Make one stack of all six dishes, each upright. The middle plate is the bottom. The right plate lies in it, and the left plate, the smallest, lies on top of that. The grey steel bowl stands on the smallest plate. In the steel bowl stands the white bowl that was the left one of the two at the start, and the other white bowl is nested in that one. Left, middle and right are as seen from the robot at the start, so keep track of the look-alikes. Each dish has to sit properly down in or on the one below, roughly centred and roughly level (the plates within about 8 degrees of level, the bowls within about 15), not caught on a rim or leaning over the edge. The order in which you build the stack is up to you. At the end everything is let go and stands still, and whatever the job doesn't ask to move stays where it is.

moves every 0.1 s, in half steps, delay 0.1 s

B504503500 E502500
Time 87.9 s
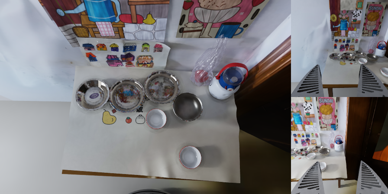C571 R570631201508542591600498491120e541581041 L445628212508534594600497493119e450582045 E500544

B507507500
B511510500
B514513500
B515514500
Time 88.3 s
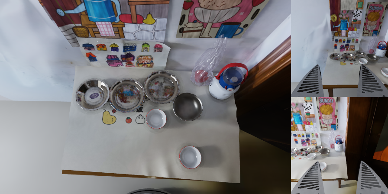C571 R569631203508542591600498491120e540581043 L444628214508534594600497493119e448582047 E500544

B516515500
B516515500
B516515500
B516515500
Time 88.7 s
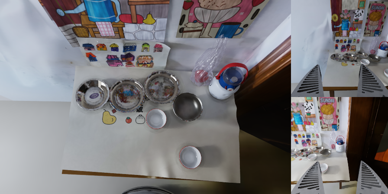C571 R566631206508542591600498491120e537581046 L440628218508534594600497493119e445582050 E500544

B516515500
B516514500
B516514500
B516514500
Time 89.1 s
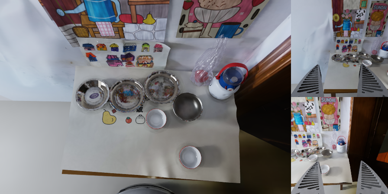C571 R562631210508542591600498491120e534581050 L437628221508534594600497493119e442582054 E500544

B516515500
B516515500
B516515500
B516515500
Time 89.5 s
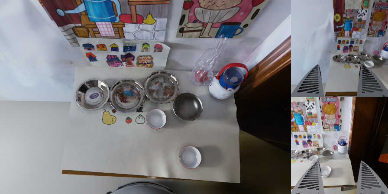C571 R559631214508542591600498491120e531581054 L434628225508534594600497493119e439582058 E500544

B516515500
B516515500
B516515500
B516515500
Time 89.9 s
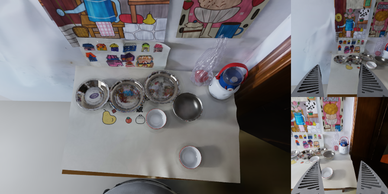C571 R556631217508542591600498491120e528581057 L431628229508534594600497493119e436582062 E500544

B516515500
B516515500
B516514500
B516514500
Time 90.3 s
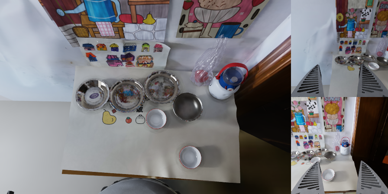C571 R553631221508542591600498491120e524581061 L428628233508534594600497493119e433582065 E500544

B516514500
B516515500
B516515500
B516515500
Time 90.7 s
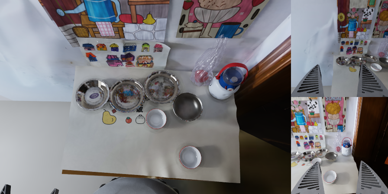C571 R550631225508542591600498491120e521581065 L425628236508534594600497493119e430582069 E500544

B516515500
B516515500
B516515500
B516515500
